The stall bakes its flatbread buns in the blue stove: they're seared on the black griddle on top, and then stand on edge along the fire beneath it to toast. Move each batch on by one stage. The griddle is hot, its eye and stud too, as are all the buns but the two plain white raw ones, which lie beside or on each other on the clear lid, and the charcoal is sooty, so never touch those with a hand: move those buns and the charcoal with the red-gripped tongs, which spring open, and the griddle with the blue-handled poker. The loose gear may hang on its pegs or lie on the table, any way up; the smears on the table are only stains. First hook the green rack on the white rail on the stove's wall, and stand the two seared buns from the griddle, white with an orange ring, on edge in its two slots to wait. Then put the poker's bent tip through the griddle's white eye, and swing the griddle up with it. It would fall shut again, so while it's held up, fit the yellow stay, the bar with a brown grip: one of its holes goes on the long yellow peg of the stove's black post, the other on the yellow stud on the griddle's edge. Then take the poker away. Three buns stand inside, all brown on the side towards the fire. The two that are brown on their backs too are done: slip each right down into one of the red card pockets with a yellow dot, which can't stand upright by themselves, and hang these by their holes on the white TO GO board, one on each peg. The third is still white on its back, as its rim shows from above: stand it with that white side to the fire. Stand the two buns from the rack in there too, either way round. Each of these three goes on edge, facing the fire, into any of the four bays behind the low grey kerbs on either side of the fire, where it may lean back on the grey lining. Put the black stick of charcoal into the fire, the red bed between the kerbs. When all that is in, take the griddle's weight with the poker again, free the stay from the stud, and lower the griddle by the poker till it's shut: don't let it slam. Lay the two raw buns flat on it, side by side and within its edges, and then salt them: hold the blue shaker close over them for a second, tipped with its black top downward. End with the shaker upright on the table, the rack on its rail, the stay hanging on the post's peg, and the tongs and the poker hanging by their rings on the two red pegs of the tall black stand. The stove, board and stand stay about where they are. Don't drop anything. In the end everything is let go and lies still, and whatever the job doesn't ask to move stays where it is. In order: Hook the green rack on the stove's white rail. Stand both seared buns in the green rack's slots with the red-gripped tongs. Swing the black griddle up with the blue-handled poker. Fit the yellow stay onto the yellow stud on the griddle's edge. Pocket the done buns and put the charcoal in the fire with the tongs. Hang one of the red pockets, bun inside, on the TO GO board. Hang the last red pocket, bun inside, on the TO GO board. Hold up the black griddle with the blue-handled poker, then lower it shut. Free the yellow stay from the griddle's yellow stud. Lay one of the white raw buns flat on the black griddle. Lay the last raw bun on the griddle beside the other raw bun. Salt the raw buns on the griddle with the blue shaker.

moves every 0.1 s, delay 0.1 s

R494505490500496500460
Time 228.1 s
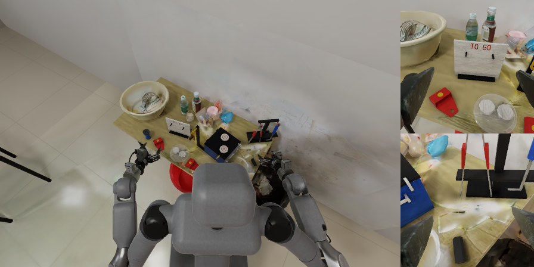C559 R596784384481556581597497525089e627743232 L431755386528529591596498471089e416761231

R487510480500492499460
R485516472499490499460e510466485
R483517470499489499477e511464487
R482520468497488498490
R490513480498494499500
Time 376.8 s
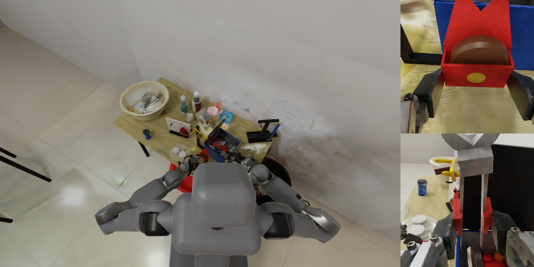C559 R521769394430517570567480572037e635750273 L503806389558547566576498435063e389754283

L469502525499496500490
L468502525499495501490
L467502525500495501504e499498499
L468502524499495501500e500500498
L476502517499496501490
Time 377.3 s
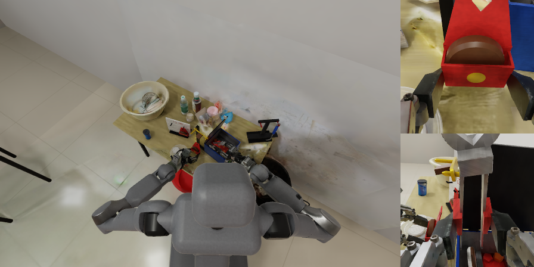C559 R521769394430517570567480572037e635750273 L488807400553549570581497441063e387752284

L478501516499495501490
L473501518499494501504
L466501522499493501500
L475501516499496501490
L475500515499496502490
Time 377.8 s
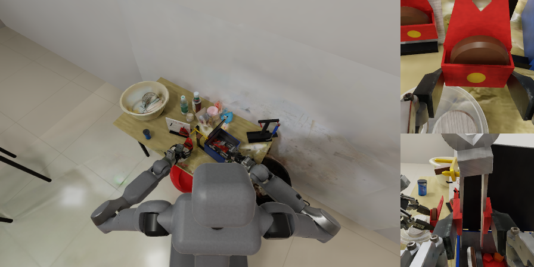C559 R521769394430517570567480572037e635750273 L476808409546551573586497448063e387751284

L470500516499495501504
L464499520500494501500
L474500514500496501500
L475499513500496501490
L470498514499496501490
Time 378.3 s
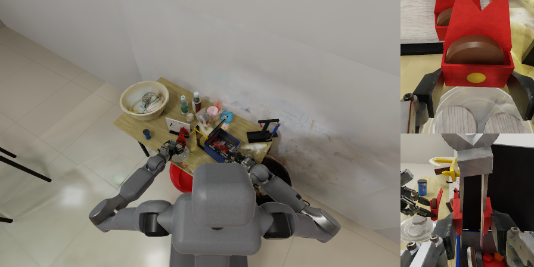C559 R521769394430517570567480572037e635750273 L463808416540552575589497455063e386749285

L463497518499495502504
L473497513500497502500e500500500
L477499513500497501500e502502501
L477501514499497500490
L476500515500497501490
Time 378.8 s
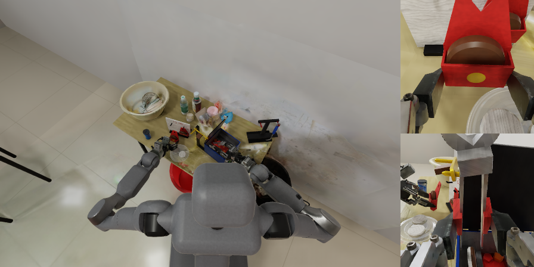C559 R521769394430517570567480572037e635750273 L451807423534554577592498460063e385748285

L480498514500497501504
L486499510
L491499510500498500490
L495501510
L497501510500499501504
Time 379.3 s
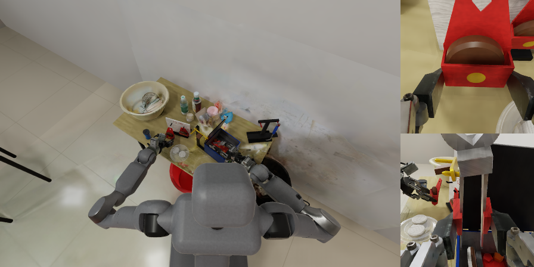C559 R521769394430517570567480572037e635750273 L444807428531555578593499463063e386748288

L497501508
L497501507500499500490
L497502507
L498502508500499500504
L498501505
